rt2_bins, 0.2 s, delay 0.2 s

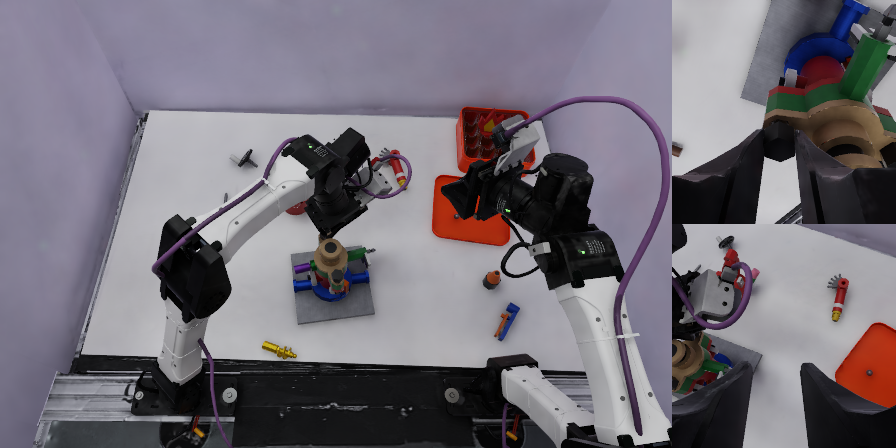R 284 -194 340, 79 53 -31, 51 -85 -14, 34. L 295 27 164, 14 -20 -97, -85 -52 -2, 21. Camera -166 15 965, 51 0 -86, 0 -100 0

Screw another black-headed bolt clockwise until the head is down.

0 128 128 128 128 128 128 157 128 127 128 128 127 99 214
